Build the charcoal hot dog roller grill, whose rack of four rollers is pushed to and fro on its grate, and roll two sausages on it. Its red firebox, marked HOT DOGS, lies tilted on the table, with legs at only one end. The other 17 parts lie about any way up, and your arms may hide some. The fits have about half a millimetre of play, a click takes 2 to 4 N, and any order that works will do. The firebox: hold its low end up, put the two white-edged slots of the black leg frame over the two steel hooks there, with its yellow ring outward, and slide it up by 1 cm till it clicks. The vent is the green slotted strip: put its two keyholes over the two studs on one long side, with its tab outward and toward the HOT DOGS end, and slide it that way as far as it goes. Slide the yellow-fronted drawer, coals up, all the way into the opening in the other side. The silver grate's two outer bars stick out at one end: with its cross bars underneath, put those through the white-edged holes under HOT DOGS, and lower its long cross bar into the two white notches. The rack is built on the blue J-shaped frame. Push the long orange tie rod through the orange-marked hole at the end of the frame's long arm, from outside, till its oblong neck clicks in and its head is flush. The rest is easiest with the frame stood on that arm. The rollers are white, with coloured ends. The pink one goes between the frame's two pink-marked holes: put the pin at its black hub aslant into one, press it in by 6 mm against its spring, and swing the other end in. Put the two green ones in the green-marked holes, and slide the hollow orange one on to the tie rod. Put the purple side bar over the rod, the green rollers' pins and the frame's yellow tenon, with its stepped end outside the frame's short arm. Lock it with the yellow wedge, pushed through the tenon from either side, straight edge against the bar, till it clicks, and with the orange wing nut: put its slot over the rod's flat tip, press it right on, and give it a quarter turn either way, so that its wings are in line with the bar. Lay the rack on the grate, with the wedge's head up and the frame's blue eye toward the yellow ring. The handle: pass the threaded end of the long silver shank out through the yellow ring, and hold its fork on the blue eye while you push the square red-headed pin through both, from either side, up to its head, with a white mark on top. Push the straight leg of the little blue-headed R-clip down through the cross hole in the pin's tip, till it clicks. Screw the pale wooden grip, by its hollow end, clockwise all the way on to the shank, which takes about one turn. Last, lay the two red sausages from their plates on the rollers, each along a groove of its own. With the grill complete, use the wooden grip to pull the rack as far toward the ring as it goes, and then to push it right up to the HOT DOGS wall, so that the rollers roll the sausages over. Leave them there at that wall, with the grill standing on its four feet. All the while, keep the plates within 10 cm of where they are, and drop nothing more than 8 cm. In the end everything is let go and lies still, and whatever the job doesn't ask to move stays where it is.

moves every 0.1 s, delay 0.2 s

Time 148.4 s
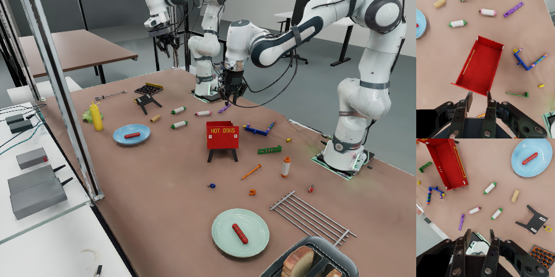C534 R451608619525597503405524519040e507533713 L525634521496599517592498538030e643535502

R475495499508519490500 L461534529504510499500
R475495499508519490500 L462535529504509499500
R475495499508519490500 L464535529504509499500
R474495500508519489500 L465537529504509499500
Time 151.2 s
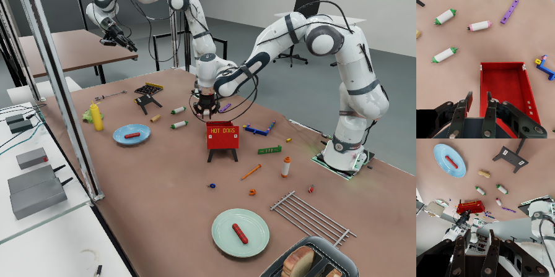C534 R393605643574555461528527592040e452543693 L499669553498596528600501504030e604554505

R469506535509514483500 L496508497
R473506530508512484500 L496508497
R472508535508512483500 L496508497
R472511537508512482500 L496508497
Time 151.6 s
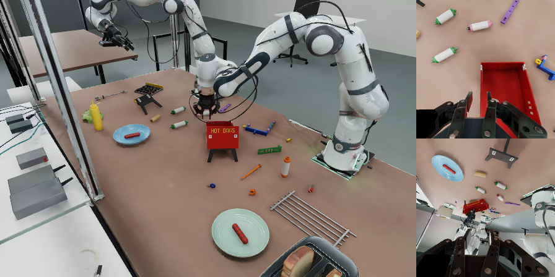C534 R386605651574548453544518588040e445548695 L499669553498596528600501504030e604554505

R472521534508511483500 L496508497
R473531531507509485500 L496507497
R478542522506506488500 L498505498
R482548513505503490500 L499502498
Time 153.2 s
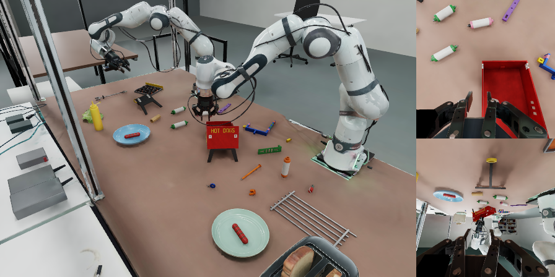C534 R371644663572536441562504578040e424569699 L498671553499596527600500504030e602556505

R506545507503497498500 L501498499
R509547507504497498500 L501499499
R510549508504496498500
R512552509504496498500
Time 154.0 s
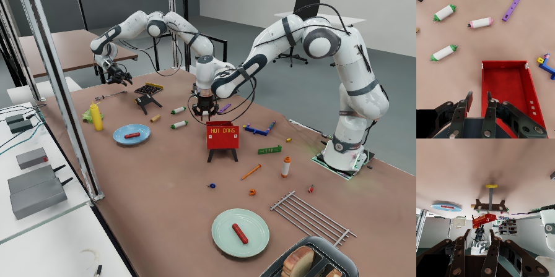C534 R372666662572535440563504578040e419579698 L498671552499596527600499505030e602556505

R513532510505496498500
R513528510504496498500
R512525510504495498500
R512523510504495498500
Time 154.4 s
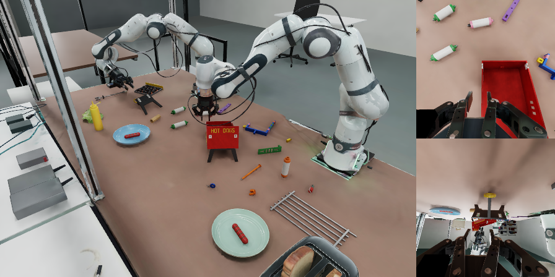C534 R373673663572536440563504578040e418581697 L498671552499596526600499505030e602556505

R512522510504495498500
R512522509504496498500
R512522509504496498500
R512521510504496498500
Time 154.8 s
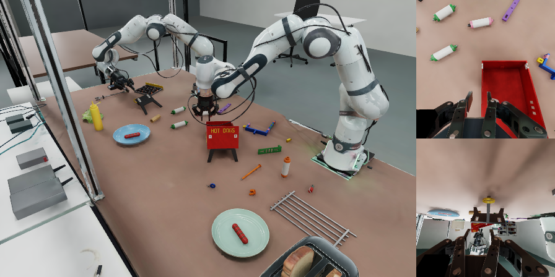C534 R373676663572536441562504578040e418583697 L498671552499596526600499505030e602556505

R511517510504496497500
R511515510504496497500
R510513510504496498500
R510512509504496498500
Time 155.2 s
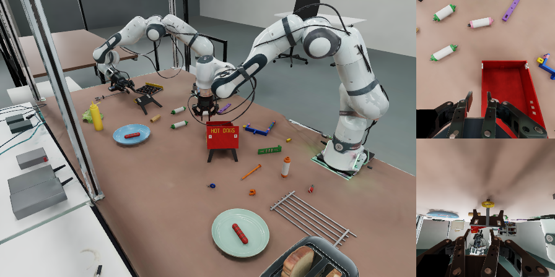C534 R374679663572536441562504578040e417584697 L498671552499596526600499505030e602556505

R509511509504496498500
R510511509504496498500
R510511509504496498500
R510511509504496498500
R510511510504496498500
R510511510504496498500
R508510507504497498500
R507509506503497498500
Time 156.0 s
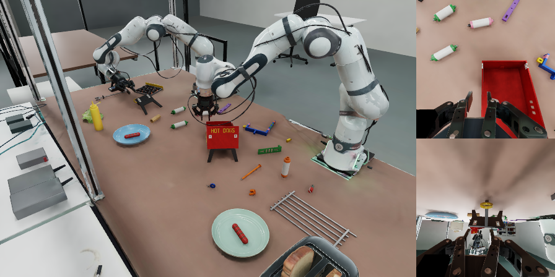C534 R374679663573536442561503579040e417584697 L498671552499596526600499505030e602556505

R506508506503497498500
R506508506503497498500
R506508506503498498500
R506508506503498498500
R506508506503498498500
R506508506503498498500
R506508506503498498500
R505507505502498498500
R503505503
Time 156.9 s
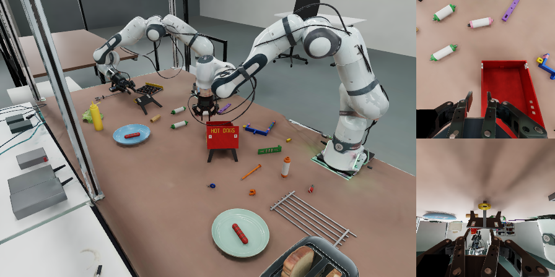C534 R375680664574536443560502580040e417584697 L498671552500596526600499505030e602556505

R501502501
hold
hold
R499498500
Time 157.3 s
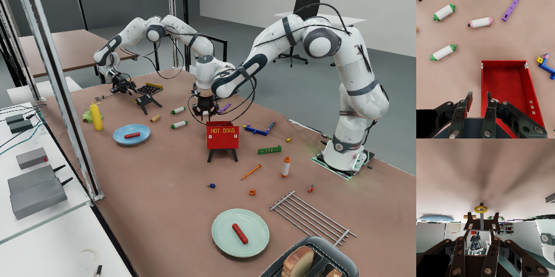C534 R377682665575536444560500580040e417585696 L498671552500596526600499505030e602556505

R499498500
R506501495
R513504490
R520507485
R524508483
R521503486
R519499488
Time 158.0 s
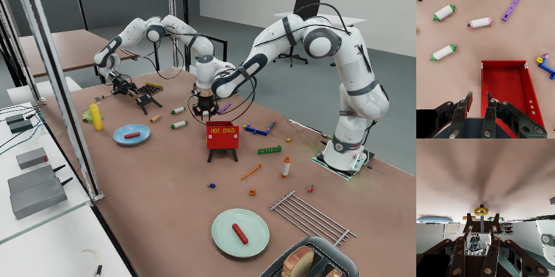C534 R379685663576536445559499581040e417585695 L498671552500596526600499505030e602556505

R516495490
R515494491
R512493493
R511493493
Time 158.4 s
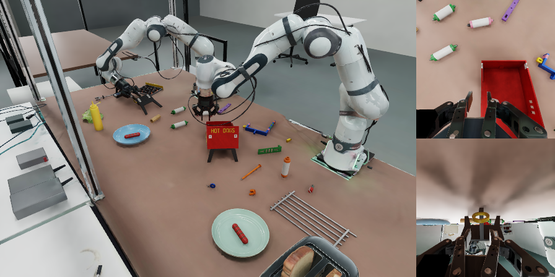C534 R384688659577536447558498582040e418584692 L498671552500596526600499505030e602556505

R510494493
R510494493
R510495493
R509495493
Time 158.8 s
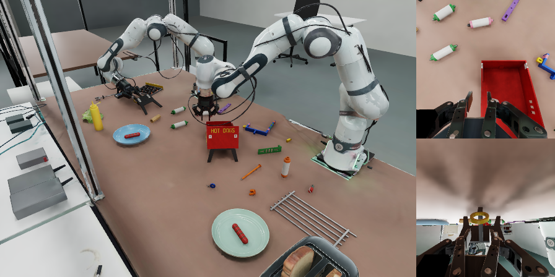C534 R386688658577536447558498582040e419582691 L498671552500596526600499505030e602556505

R508494493
R506493494
R505492495499502502500
R503492495499502502500
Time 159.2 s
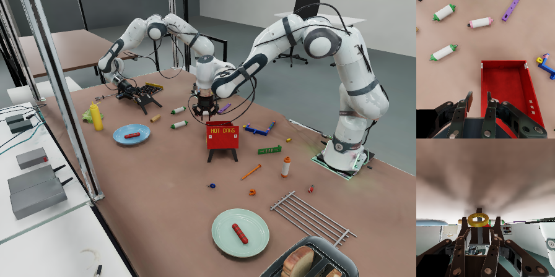C534 R388689657577536447557498582040e419581691 L498671552500596526600499505030e602556505

R503491496499502502500
R503491496498502501500
R503492497498503501500
R503492497498503501500
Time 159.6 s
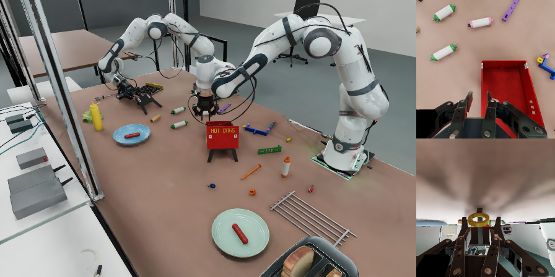C534 R389689656577536447557498582040e419581690 L498671552499596526600499505030e602556505

R502492497498503501500
R502492497498503501500
R501492497498503501500
R501492497498503501500
R501492497498503501500
R501492497498503501500
R501492497498503501500
R501492497499503501500
R500493497
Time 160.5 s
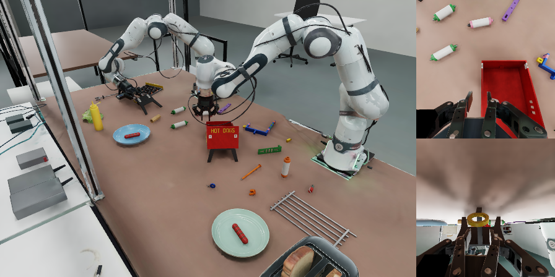C534 R389689656577536447557498582040e420580690 L498671552499596526600499505030e602556505

R499495497
R499497497
R499499497
R499500497
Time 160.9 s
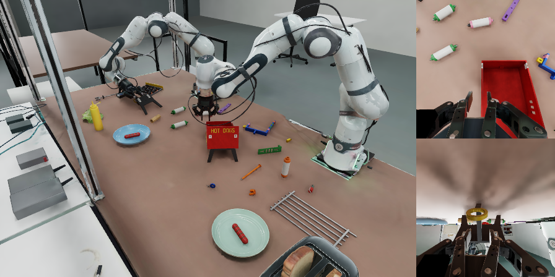C534 R390687656576537446558499581040e421578690 L498671552499596526600499505030e602556505

R498500497
R498500497
R498500498
R498500498
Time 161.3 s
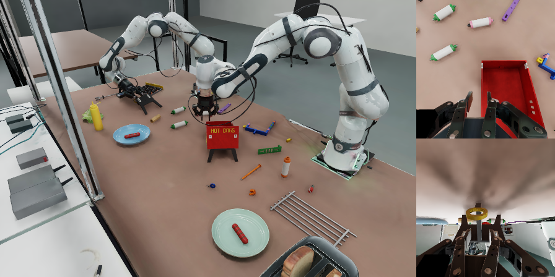C534 R390687656576537446558499581040e421578690 L498671552499596526600499505030e602556505

R498500498
R498500498
hold
hold
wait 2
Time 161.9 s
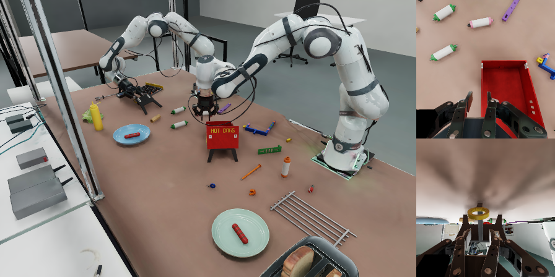C534 R389687655575536445559500581040e421578690 L498671552499596526600499505030e602556505

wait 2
R500501501500500500460
R500501501500500500460
R500501501500500500461
R500500501500500500476
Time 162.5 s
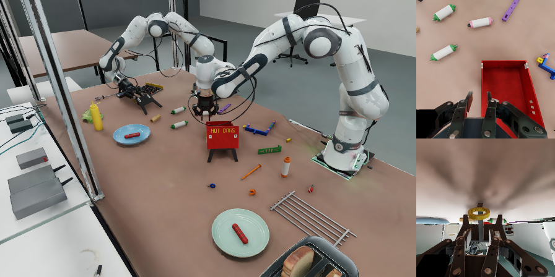C534 R389687655575536445559500581032e421578690 L498671552499596526600499505030e602556505

R500500501500500500491
R500500501500500500491
R500500501500500500491
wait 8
L500509503
L500518506
L500526508
L499531510
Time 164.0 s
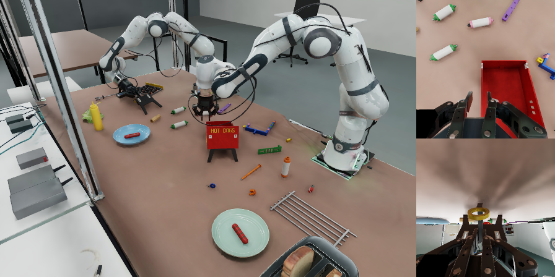C534 R389687655575536445559500580009e421578691 L498671552499596526600500505030e602556505

L498527509
L497524509
L496520508500501500500
L496518507
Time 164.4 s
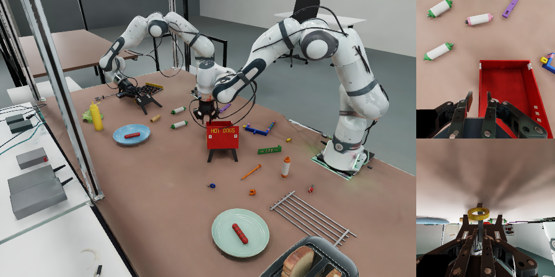C534 R389687655575536445559500580009e421578691 L499678554499596527600499505030e600558505

L495514505
L495513505
L495512505
L495512505
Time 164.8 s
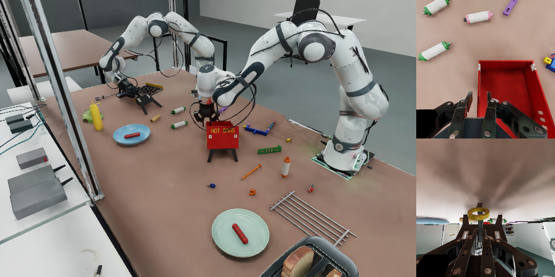C534 R389687655575536445559500580009e421578691 L499682555500596527600499505030e599560505

L495512505
L494513505
L494512504
L494511504
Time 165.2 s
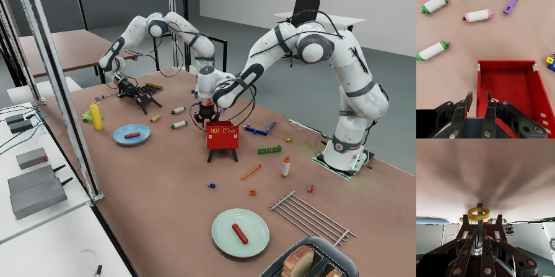C534 R389687656575536445559500580009e421578691 L499684556500596527600499505030e598561506

L494508504
L494506503
L494505503
L494505503
